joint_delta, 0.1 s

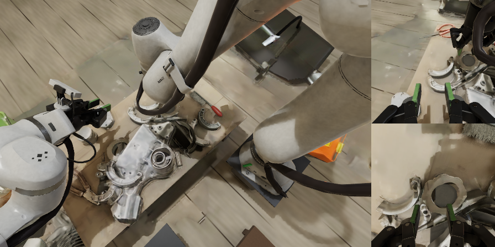R joints -20 2 35 -149 -3 150 92, 424 -160 100, 0 0 -100, -95 -31 0, 46. L joints -102 -47 88 -152 -13 175 83, 484 37 216, 26 -76 -60, -95 -33 1, 42. Camera 76 42 767, 28 -27 -92, -69 -72 0

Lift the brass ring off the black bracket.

R501515497512482500528499 L462467532524512491528501
